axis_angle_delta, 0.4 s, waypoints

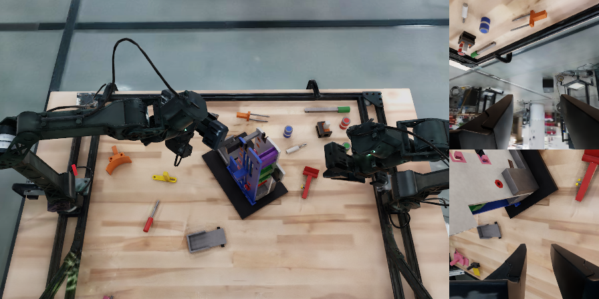R 9 -236 219, 2 58 -82, -3 -82 -58, 19. L 157 56 267, 57 -52 -64, 64 77 -6, 37. Camera -310 11 1041, 43 1 -90, 0 -100 -1

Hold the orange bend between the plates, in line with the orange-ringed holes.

right position: 0.0 0.0 0.0; rotation: 0.72 -0.65 0.25 0.1; gripper: 2.0
left position: 6.4 6.1 -6.5; rotation: 0.59 0.61 0.54 17.6; gripper: 3.7
